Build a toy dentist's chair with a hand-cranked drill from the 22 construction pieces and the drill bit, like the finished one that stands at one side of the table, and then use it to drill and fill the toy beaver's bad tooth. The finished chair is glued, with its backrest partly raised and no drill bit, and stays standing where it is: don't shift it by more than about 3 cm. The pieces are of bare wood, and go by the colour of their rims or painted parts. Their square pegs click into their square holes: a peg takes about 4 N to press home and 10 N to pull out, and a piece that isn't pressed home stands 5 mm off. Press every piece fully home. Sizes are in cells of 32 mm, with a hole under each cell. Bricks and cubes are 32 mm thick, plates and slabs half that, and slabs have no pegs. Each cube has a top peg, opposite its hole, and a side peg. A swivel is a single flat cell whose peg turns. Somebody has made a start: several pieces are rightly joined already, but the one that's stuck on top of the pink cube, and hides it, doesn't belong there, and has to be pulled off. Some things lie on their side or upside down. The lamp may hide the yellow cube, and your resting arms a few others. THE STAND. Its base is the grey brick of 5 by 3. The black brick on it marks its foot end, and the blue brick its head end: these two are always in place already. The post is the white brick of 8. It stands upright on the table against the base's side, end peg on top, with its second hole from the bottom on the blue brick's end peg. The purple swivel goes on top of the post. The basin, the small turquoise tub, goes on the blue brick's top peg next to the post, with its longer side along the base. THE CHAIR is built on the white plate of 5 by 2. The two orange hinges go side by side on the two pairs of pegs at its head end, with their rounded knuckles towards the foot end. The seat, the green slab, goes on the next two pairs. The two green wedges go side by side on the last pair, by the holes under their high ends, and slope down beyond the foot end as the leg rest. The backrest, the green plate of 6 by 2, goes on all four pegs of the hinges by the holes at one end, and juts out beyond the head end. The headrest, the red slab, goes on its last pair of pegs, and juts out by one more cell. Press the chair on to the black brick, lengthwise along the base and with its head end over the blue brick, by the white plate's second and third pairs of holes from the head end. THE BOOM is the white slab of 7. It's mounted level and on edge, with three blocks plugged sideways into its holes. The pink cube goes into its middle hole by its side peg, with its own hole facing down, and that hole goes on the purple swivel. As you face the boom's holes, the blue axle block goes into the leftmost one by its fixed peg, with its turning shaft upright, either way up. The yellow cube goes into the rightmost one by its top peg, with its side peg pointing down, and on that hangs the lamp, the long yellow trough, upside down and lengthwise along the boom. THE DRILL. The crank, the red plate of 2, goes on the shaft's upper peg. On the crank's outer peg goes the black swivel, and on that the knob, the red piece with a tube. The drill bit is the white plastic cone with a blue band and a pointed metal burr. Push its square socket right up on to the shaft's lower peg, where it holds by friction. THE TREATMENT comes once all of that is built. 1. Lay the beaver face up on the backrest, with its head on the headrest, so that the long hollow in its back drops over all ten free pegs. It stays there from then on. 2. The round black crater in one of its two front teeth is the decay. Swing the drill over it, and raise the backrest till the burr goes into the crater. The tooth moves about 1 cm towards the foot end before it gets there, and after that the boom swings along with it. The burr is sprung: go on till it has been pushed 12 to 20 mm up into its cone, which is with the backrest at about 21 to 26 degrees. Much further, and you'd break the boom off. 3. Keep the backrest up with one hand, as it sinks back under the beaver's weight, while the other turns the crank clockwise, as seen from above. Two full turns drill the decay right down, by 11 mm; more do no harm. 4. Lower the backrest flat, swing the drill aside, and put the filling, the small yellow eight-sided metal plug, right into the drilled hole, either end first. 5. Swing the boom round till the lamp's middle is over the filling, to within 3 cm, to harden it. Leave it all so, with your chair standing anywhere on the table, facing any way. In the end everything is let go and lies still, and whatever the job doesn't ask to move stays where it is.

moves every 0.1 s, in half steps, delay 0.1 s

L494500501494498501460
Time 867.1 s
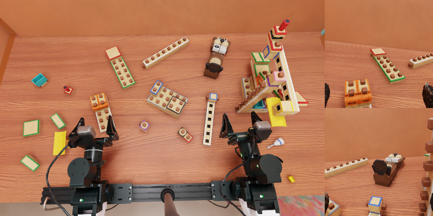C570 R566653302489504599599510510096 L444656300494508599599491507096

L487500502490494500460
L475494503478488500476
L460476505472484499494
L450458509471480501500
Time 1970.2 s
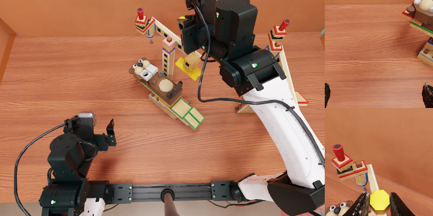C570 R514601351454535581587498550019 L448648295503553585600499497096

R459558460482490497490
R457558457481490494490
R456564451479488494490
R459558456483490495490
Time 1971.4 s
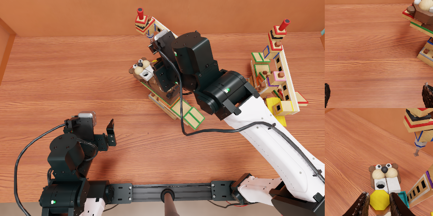C570 R495617328445556561574501567019 L448648295503553585600499497096

R476558445483490491490
R476558445484490489490
R479562439482488486490
R479566461482488486490
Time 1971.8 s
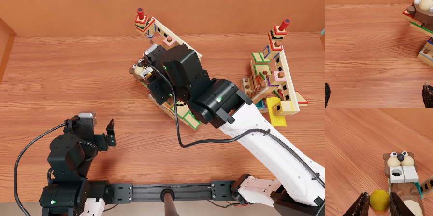C570 R491623319444563554570501572019 L448648295503553585600499497096

R483560493486492489490
R489560535487496492490
R490566563489496492490
R491552557491496494490
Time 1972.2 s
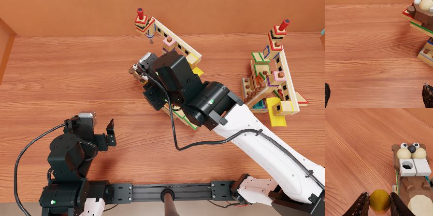C570 R489629318445568549567501574019 L448648295503553585600499497096

R495542558494496499490
R494534556496494501490
R494536552494494499490
R496544544493494497490
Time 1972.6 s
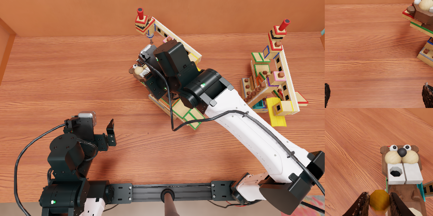C570 R490633328447569549568500573019 L448648295503553585600499497096

R493544535492494499490
R496540532492496499490
R495534528494496501490
R492532523494496501490
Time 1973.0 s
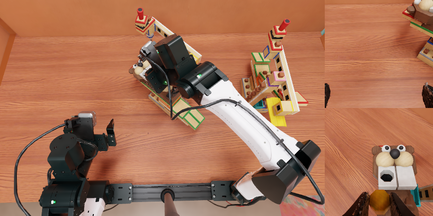C570 R490637333448571547567500574019 L448648295503553585600499497096

R490532521494496501490
R488534520494498501490
R490536521494498501490
R488534518494498501490
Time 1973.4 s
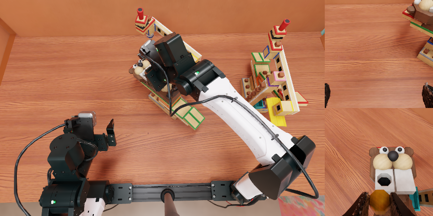C570 R489639335447571547567500574019 L448648295503553585600499497096

R491534517
R491530515
R494526511
R494524509
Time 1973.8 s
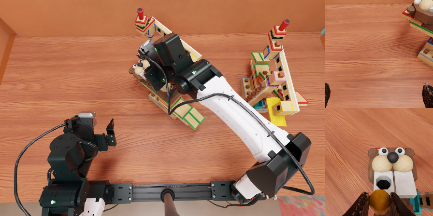C570 R489640336447571547567501574019 L448648295503553585600499497096

R494524509
R494524509
R494524509
R494524509
R494524509
R497520507
R497514506
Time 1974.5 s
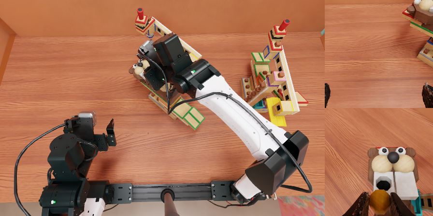C570 R488642336447572546567501575019 L448648295503553585600499497096

R497514506
R497514506
R497514506
R497514506
R497514506
R499512504
R500506502
hold
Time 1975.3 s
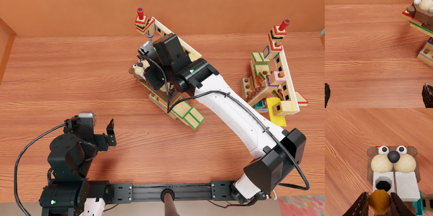C570 R488643337447572545566502575019 L448648295503553585600499497096

hold
hold
R495504507
R490510512
R486514518
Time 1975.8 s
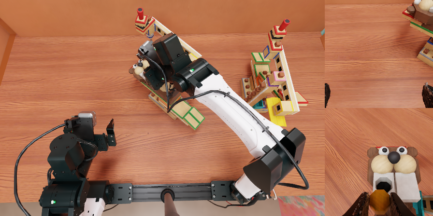C570 R488643338447572545566503575019 L448648295503553585600499497096

R486516518
R487512516
R489510514
R490508510
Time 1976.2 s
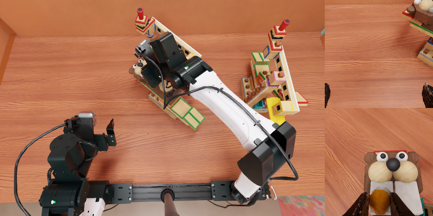C570 R485646341447572544566503575019 L448648295503553585600499497096

R492508509
R493510507
R495512505
R495512505
